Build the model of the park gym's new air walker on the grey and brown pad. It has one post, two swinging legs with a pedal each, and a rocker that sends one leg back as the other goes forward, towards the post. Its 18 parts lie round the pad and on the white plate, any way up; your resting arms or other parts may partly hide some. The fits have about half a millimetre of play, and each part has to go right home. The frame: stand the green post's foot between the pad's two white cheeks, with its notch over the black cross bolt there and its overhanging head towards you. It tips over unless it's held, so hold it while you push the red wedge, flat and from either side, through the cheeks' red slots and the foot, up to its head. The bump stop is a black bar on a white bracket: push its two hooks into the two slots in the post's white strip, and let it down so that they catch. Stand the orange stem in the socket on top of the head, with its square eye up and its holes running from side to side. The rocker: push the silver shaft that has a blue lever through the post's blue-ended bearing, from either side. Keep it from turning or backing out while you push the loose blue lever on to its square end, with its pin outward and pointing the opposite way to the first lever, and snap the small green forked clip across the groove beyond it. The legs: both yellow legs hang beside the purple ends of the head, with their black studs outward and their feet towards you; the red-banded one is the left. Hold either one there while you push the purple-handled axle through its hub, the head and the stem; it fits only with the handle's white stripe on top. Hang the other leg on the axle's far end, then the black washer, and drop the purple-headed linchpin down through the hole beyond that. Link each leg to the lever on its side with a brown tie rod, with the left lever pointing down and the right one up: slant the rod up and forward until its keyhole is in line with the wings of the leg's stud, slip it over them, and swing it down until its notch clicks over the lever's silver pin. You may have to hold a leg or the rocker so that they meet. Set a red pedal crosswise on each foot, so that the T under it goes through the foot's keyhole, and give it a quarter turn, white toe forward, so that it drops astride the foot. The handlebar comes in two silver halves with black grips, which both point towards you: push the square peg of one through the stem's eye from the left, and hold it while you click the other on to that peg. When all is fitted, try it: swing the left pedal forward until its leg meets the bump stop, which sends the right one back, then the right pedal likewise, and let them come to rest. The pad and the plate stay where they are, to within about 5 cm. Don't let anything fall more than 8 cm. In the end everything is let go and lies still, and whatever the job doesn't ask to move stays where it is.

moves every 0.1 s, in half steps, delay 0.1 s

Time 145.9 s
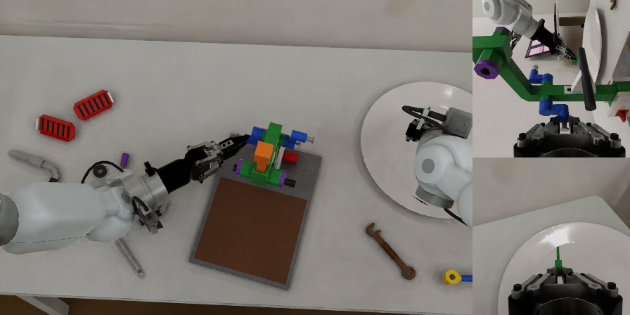C565 R597754388516572567595507470010e624657266 L509737370587500549500600500016e414658301

R454502473506492500490
R446492471512492497490
R427496461512490497490
R450502471506492500490
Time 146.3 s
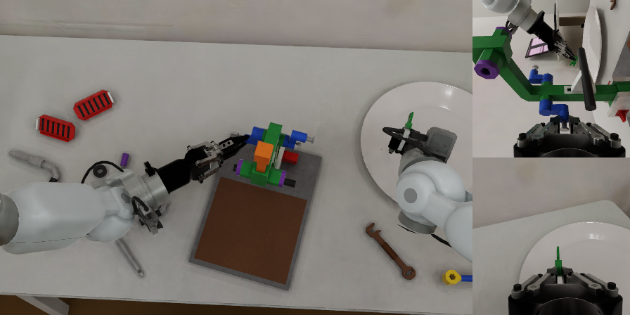C565 R587751384513567573597508475010e625657264 L509737370587500549500600500016e414658301

R450500473508494499490
R446490471514494497490
R423498459512490497490
R446504471506494500490
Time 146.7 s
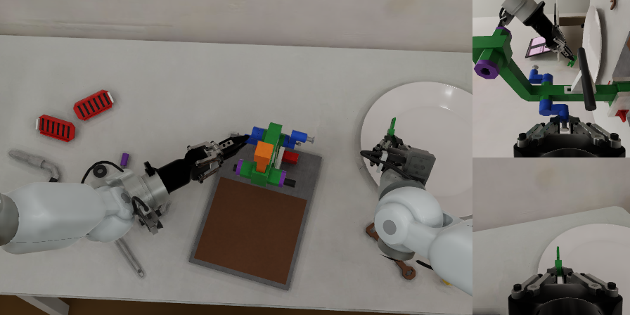C565 R577749379512560579598508480010e625659263 L509737370587500549500600500016e414658301

R446500473508496499490e492522499
R440490470512496497490e488528499
R419492459512494497490
R444498474508494499490
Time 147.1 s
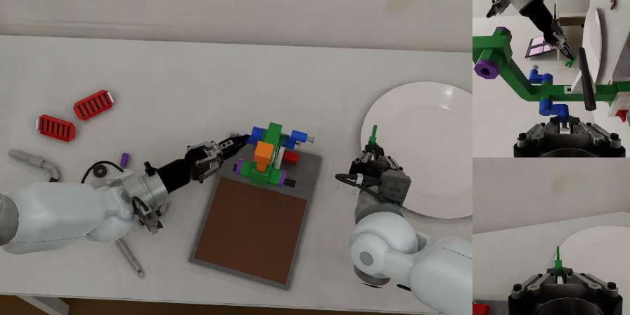C565 R567746374511553584598507482010e624663263 L509737370587500549500600500016e414658301

R444500472508496499490
R444490468512500497490
R419492459512496497490
R442498472506496500490
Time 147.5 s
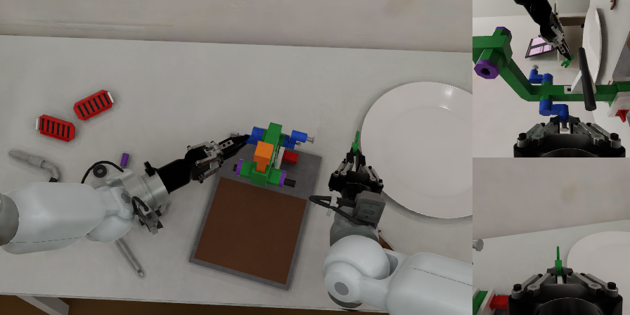C565 R558743369512545588598506483010e620668265 L509737370587500549500600500016e414658301

R444498470506498500490
R442486468512502497490
R419490457512500497490
R442498470506500500490
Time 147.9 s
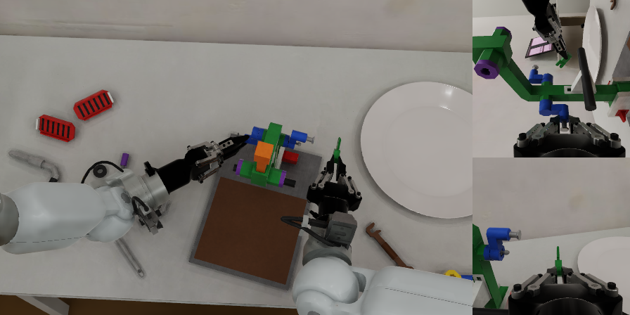C565 R548740364515538591598504482010e614673268 L509737370587500549500600500016e414658301

R448500473504500500490e466542498
R454494477508504497490e463550492
R450502473506504500490
R456504477504502500490
